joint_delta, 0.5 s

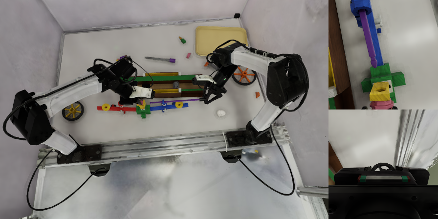R joints 22 101 67 -74 -40 -65, 183 -209 112, -47 51 -72, -83 1 55, 45. L joints -49 95 72 -51 21 54, 193 96 133, -9 -42 -90, -97 25 -3, 21. Camera -145 5 885, 36 -2 -93, -9 -100 -2

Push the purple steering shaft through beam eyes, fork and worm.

R500500500500500500455 L500502494511504500496
